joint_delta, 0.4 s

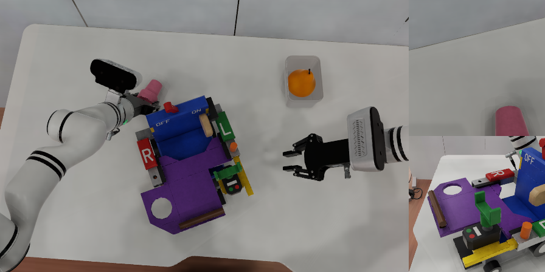R joints 32 84 -102 -62 -79 -81 92, 347 -151 163, 2 71 -71, 100 -3 0, 25. L joints -46 -105 117 42 125 36 -175, 524 170 30, 51 -22 -83, -40 -92 0, 48. Camera 160 18 920, 30 1 -95, 2 -100 0

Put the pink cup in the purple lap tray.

R500500500500500500500501 L507517502541514522470457
